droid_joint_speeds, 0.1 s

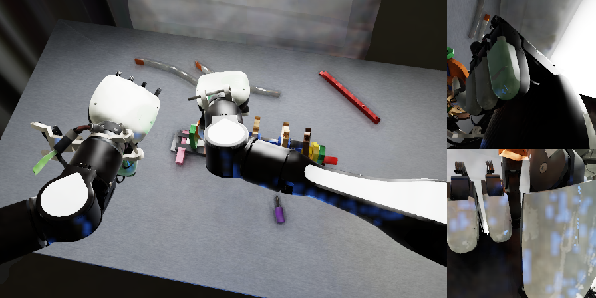R joints -10 -105 73 -71 -60 24, 475 85 120, 2 49 -87, -100 5 0, 15, tips 39 94 67, 42 56 74, 24 77 -1, 40 74 -13, 55 71 -26. L joints 13 -34 26 84 51 -8, 402 215 189, 17 -4 -98, 98 -11 17, 89, tips 14 -131 84, 17 -18 93, 15 -74 14, 32 -73 3, 49 -72 -7. Camera 152 16 750, 40 6 -92, 14 -99 0

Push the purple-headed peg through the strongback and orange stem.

[-0.03, 0.03, -0.02, -0.06, 0.02, 0.07, 0.78, 0.000, 0.000, 0.000, 0.000, 0.000, 0.000, 0.000, 0.000, 0.000, 0.000, 0.000, 0.000, 0.000, 0.000, 0.000, 0.00, 0.00, 0.00, 0.00, 0.00, 0.00, 0.00, 0.000, 0.000, 0.000, 0.000, 0.000, 0.000, 0.000, 0.000, 0.000, 0.000, 0.000, 0.000, 0.000, 0.000, 0.000]
